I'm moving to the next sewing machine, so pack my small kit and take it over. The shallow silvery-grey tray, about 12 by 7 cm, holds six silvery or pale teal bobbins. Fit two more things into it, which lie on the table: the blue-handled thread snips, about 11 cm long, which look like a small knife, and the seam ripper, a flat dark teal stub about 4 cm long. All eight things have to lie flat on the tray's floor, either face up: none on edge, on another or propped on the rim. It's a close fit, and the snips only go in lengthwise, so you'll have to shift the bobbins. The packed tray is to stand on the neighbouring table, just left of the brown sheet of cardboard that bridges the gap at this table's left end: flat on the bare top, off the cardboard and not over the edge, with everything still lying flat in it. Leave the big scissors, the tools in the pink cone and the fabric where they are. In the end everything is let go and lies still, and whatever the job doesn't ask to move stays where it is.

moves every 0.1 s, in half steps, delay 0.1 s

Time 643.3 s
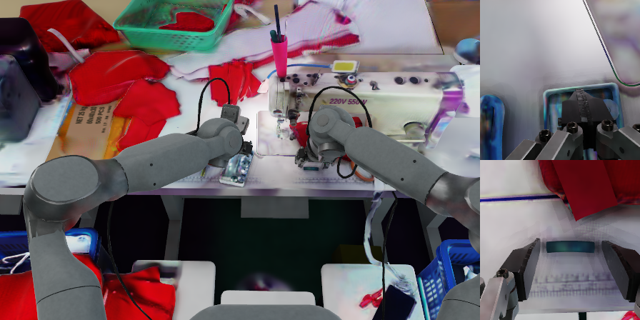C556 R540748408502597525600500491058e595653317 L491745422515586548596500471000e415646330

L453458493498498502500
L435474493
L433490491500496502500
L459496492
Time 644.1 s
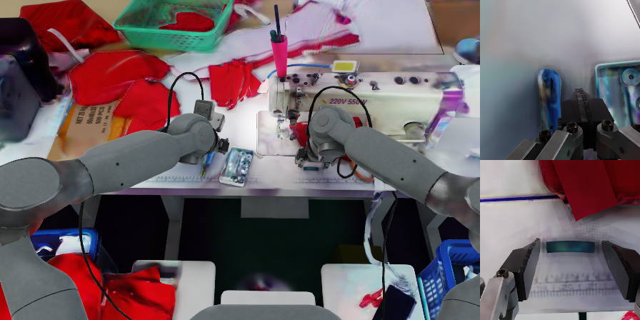C556 R540748408502597525600500491058e595653317 L475738420514587548596500473000e404639324

L479496496
L481498496
L485498495
L485498495
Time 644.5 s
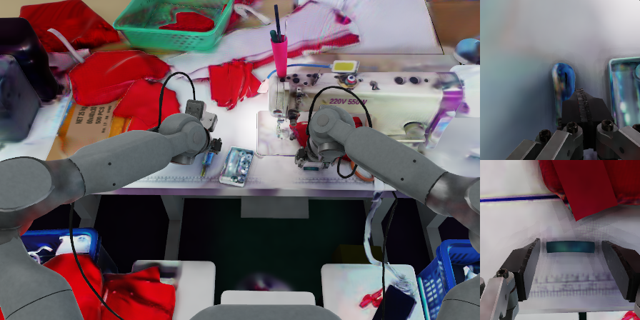C556 R540748408502597525600500491058e595653317 L470737419513587548597500474000e402635322

L487498495500498500500e502482496
L488500497e506478495
L494500499
hold
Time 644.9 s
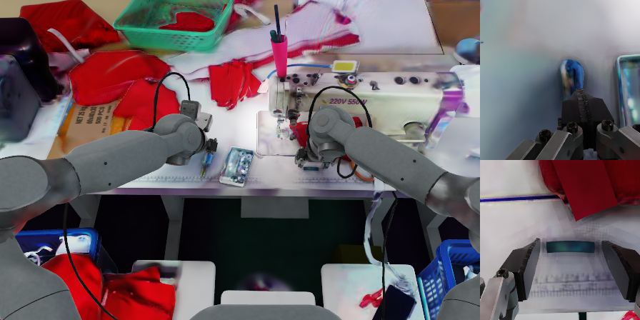C556 R540748408502597525600500491058e595653317 L468737419513587548597499475000e402633321

hold
hold
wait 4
L529506491500502500500
L556510482500504500500
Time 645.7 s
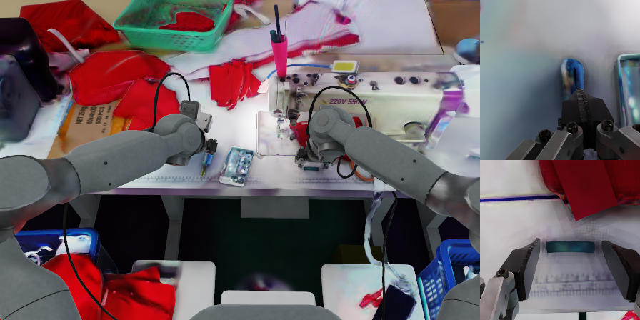C556 R540748408502597525600500491058e595653317 L468737419513587548597500475000e402633321

L568514477498506500500
L566522477
L564524479498504502500
L564522477
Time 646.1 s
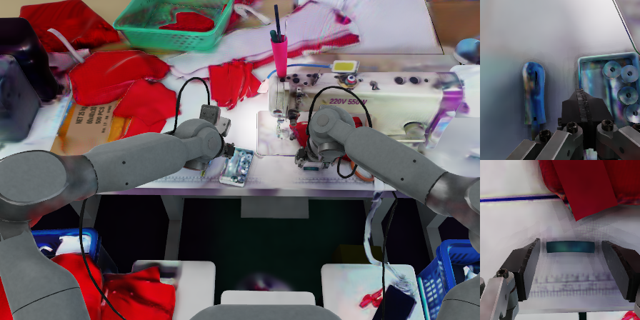C556 R540748408502597525600500491058e595653317 L481738415514587548596500472000e408633324

L535526486
L511534493
L498540496
L500540496
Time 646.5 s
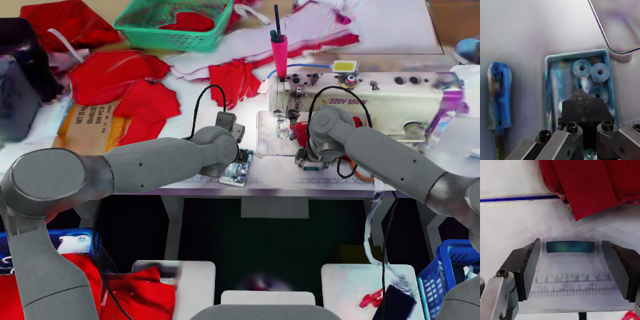C556 R540748408502597525600500491058e595653317 L488742413514587548596500471000e413635327

L510526495
L518514494
L514508499
L506508501
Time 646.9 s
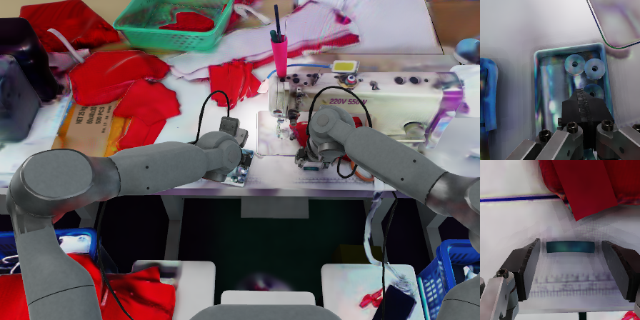C556 R540748408502597525600500491058e595653317 L490746413514587548596500471000e415637328

L497508512
L494508521
L497508526
L501508530
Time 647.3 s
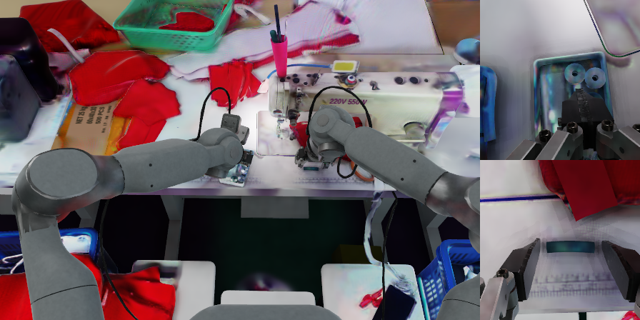C556 R540748408502597525600500491058e595653317 L491746416514587548596500471000e417638329

L502508518
L499506508e496514502
L482508502
L464508504
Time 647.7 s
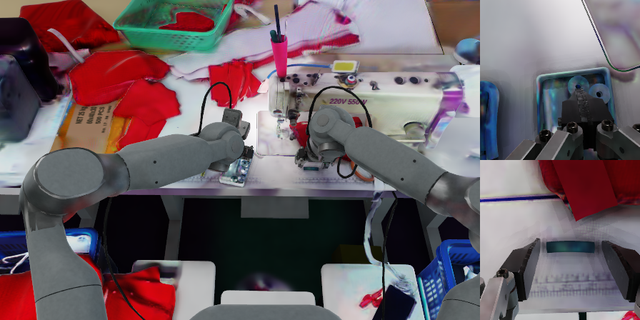C556 R540748408502597525600500491058e595653317 L491745419514587548596500470000e418639330

L471508507
L487508509
L504506518
L504508522
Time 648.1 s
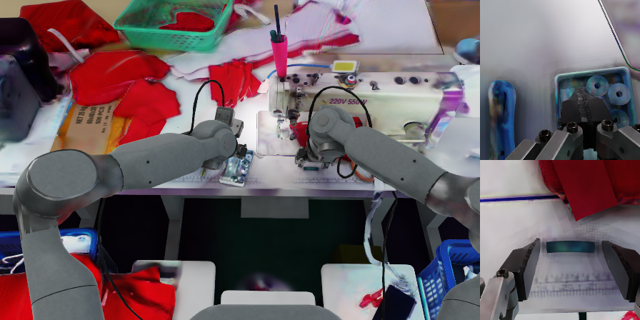C556 R540748408502597525600500491058e595653317 L487745421514587548596500471000e416640329

L503508514
L506508503
L512508497
L515508492
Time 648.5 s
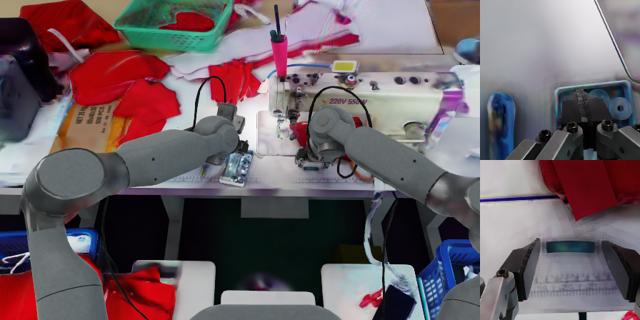C556 R540748408502597525600500491058e595653317 L489745423514587548596500471000e418640330

L508508495
L508508495
L509510493
L511510493
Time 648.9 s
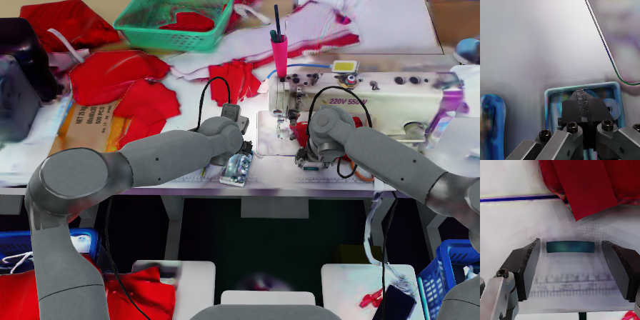C556 R540748408502597525600500491058e595653317 L491745423514587548596500471000e420640330

L505510493
L502508496
L498508496
L498508496
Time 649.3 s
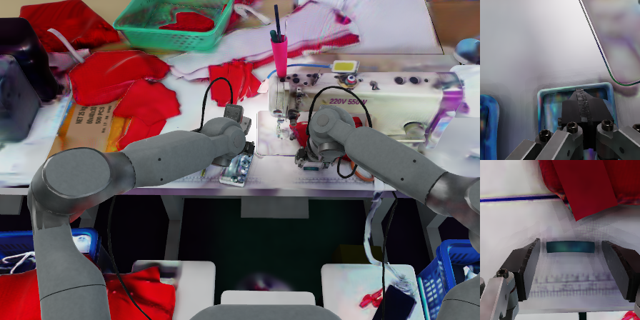C556 R540748408502597525600500491058e595653317 L492746423514587548596500471000e420640330

L498508496
L498508496
L498508498
L498508498
L498506498
L498506496
L498506498
L498506498
L498504498
L498504498
L498504498
L498504496
L498504496
L495492494
L493480491500502500500
L482484466
L474488446
L481490456
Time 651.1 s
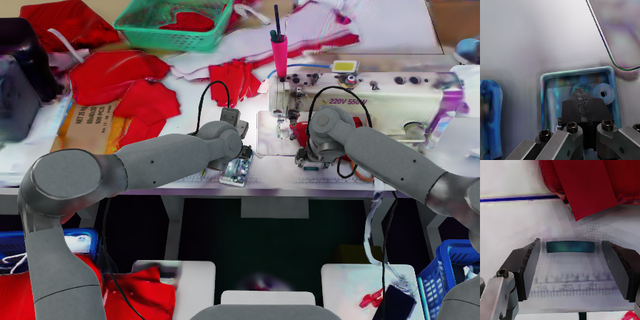C556 R540748408502597525600500491058e595653317 L489745417515587547596500471000e417640329

L496502478
L504510500
L504506504
L508502501
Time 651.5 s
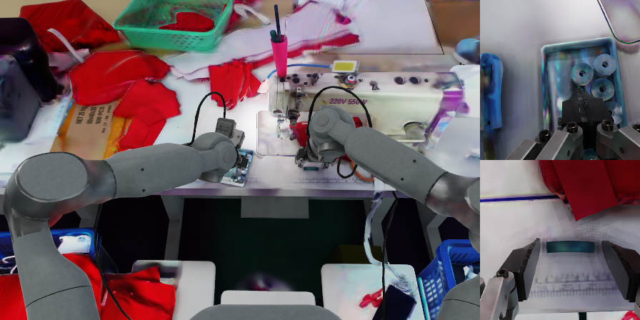C556 R540748408502597525600500491058e595653317 L488747413515587547596500471000e413639328

L516496500
L520496498
L518496498
L510496503
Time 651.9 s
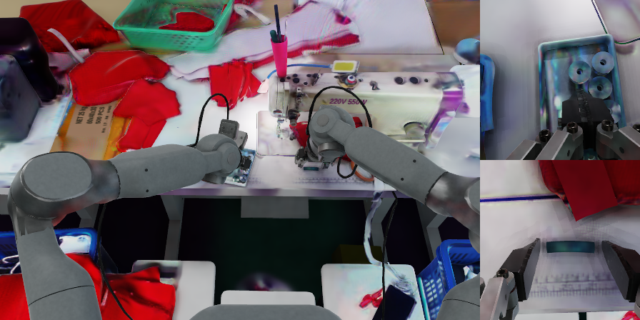C556 R540748408502597525600500491058e595653317 L489748413514587547596500470000e414639328

L506496516
L501498526
L503496532
L505496532
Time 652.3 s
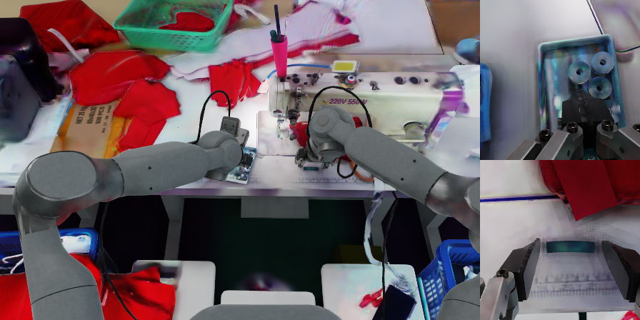C556 R540748408502597525600500491058e595653317 L491748415515587547595500470000e416640329

L506496519
L501496512
L484496506
L471496507
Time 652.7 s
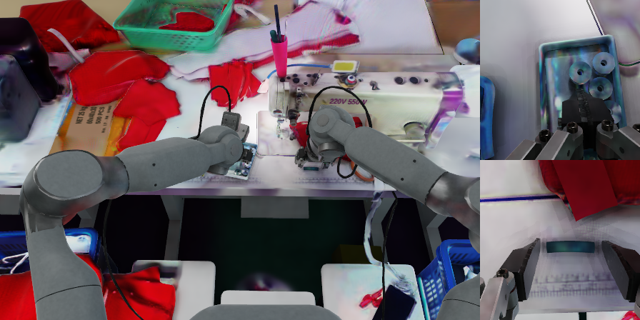C556 R540748408502597525600500491058e595653317 L491748418515587547595500470000e417641330

L473496513
L486496518
L496496524
L505496528
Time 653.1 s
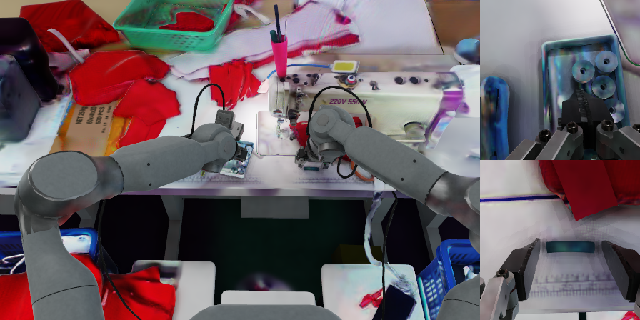C556 R540748408502597525600500491058e595653317 L487748420515587547595500470000e416641329

L514496517
L522496504
L526496495
L527498493
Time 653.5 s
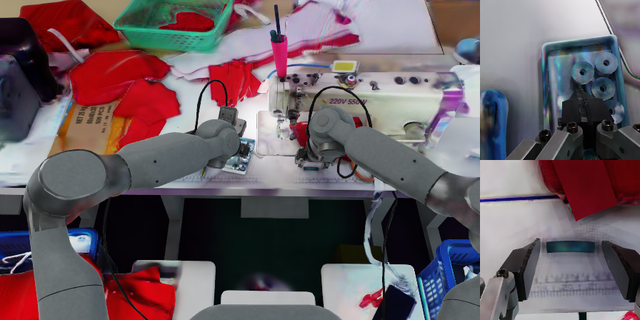C556 R540748408502597525600500491058e595653317 L489748423514587548596500471000e419642330

L518498496
L512496499
L504490498
L498484498
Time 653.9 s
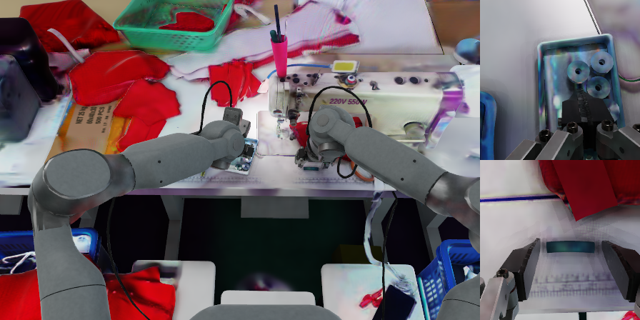C556 R540748408502597525600500491058e595653317 L492748422514587548596500471000e420642331

L492466497
L484448498
L467444491
L456454484
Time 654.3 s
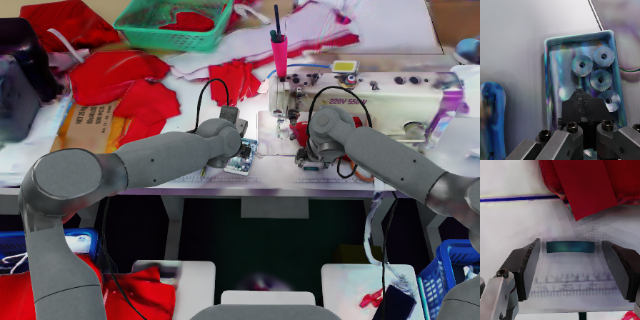C556 R540748408502597525600500491058e595653317 L489744419515587546595500470000e417639329

L456466482
L477474492
L483476496
L481478496
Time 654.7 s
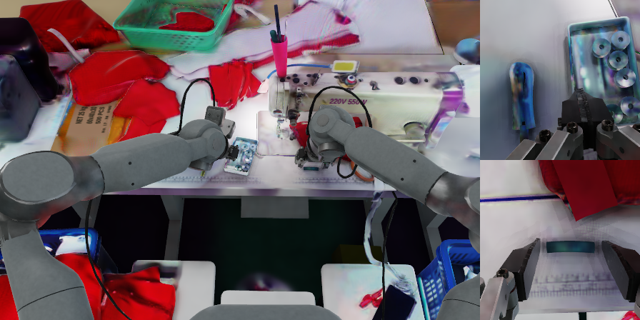C556 R540748408502597525600500491058e595653317 L482741415515587546595500470000e409635325

L476476496e486472485
L482476498e493470487
L488476499
L488480501
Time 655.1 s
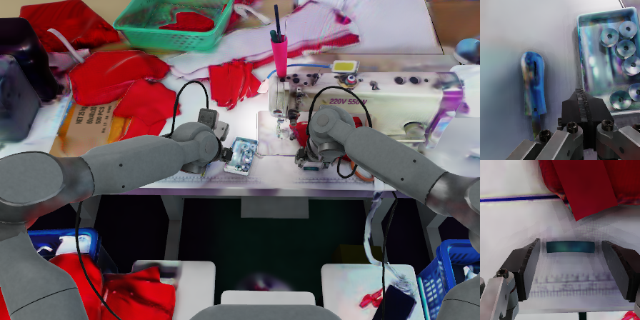C556 R540748408502597525600500491058e595653317 L478740413514587546595500470000e406632323

L490480501
L490480501
L492478503
L496480504e501480494
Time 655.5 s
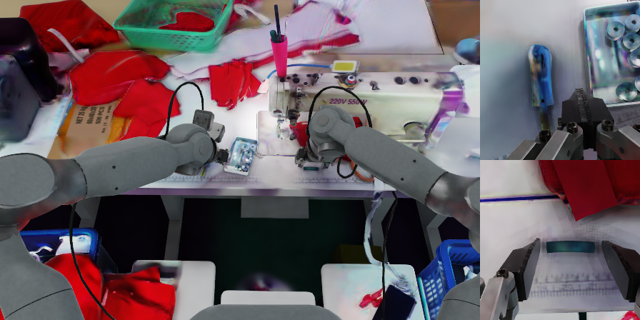C556 R540748408502597525600500491058e595653317 L475739412514588546596500470000e404631322

L501482508e504482496
L503482508
L505482508
L503482508
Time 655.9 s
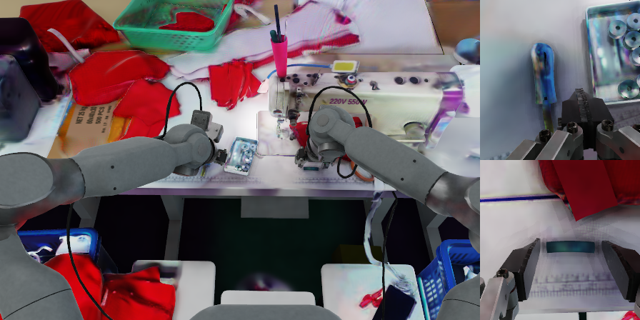C556 R540748408502597525600500491058e595653317 L474739411514587546596500471000e404630321

L503484510
L503488506
L502492504
L502494504
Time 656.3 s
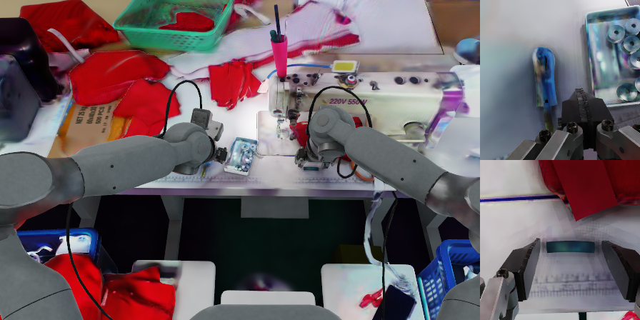C556 R540748408502597525600500491058e595653317 L475737412515587547596500470000e404629321

hold
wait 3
L529508505
L557516508
L548518501
